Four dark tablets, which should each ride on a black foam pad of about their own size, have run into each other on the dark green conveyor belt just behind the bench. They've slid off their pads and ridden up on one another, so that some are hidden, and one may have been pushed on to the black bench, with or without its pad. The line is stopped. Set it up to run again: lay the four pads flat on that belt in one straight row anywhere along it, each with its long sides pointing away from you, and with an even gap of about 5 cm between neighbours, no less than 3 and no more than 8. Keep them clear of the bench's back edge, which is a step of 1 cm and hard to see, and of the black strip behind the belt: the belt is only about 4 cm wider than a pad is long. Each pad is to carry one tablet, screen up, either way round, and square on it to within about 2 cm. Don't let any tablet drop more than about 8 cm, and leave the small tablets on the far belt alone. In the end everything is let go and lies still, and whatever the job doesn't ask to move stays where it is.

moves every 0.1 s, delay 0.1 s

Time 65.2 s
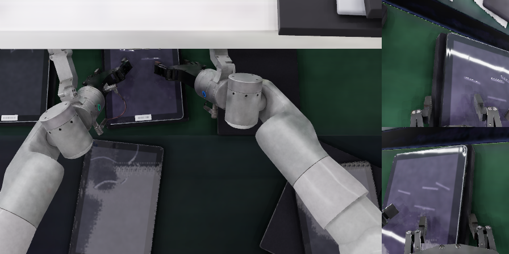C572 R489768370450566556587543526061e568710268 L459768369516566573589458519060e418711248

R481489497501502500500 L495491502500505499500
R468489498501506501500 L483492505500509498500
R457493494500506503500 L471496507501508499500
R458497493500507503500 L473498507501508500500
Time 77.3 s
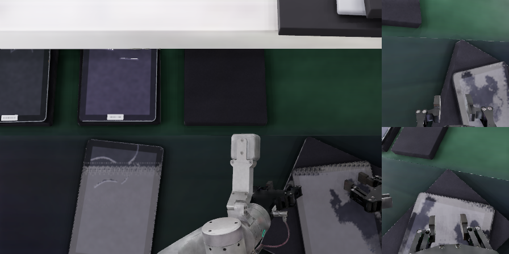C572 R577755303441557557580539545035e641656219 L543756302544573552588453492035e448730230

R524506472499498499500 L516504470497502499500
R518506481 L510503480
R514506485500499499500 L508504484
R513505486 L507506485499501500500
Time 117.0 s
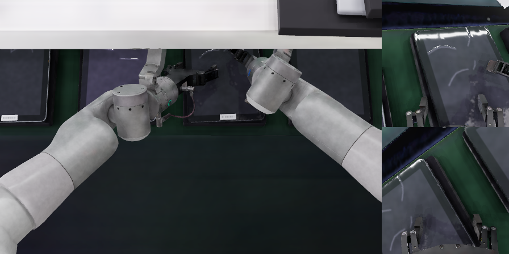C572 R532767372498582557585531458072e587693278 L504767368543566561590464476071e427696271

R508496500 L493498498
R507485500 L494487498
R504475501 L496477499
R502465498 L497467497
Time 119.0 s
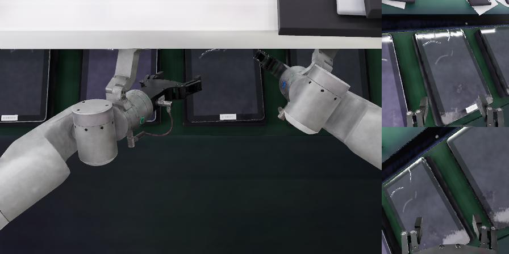C572 R541739355496582557585532459071e609684271 L495738350544566561589463474071e406685259

R501497502
R501497501
hold
hold
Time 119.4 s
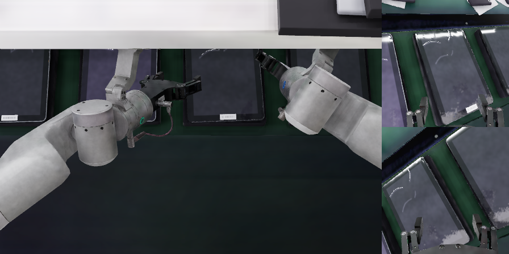C572 R541739354496582557585532459071e610683271 L495738350544566561589463475071e406685259

hold
hold
hold
hold
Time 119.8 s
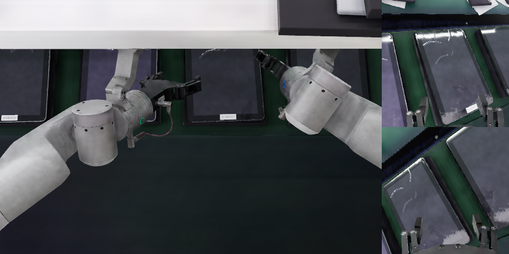C572 R541738355496582557585533459071e610683271 L495739350544566561589463475071e406685259

hold
hold
hold
hold
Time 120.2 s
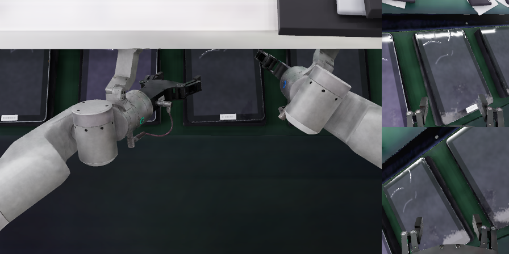C572 R541738355496582557585533459071e610683271 L495739350544566561589463475071e406685259

hold
hold
hold
hold
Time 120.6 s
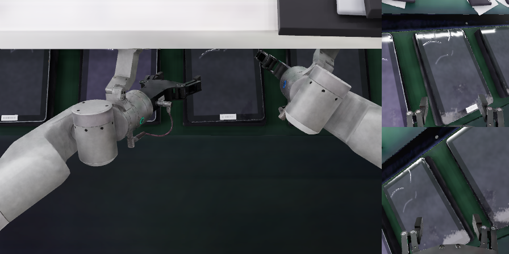C572 R541738355496582557585533459071e610683271 L495739350544566561589463475071e406685259

done
